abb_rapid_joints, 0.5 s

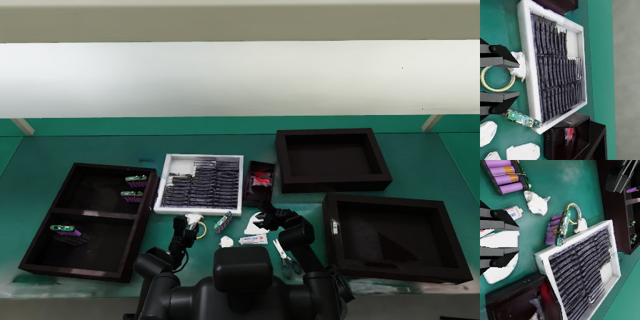R joints -7 -25 23 -132 25 66 70, 386 -83 152, 27 62 -74, 92 -40 1, 26. L joints 24 22 13 -156 47 72 21, 353 217 190, 79 -15 -59, -18 -98 1, 37. Camera -94 1 1337, 57 0 -82, -1 -100 0
T_ROB_R: MoveAbsJ [-7.3,-25.1,22.8,-132.3,25.5,66.0,70.4], vmax, fine, tool0;
T_ROB_R: g_MoveTo 25.6;
T_ROB_L: MoveAbsJ [23.6,21.5,13.0,-156.4,47.2,72.3,21.3], vmax, fine, tool0;
T_ROB_L: g_MoveTo 36.8;

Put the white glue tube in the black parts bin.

T_ROB_R: MoveAbsJ [-5.8,-26.9,22.8,-127.4,21.8,54.8,71.5], vmax, fine, tool0;
T_ROB_R: g_MoveTo 52.1;
T_ROB_L: g_MoveTo 36.1;
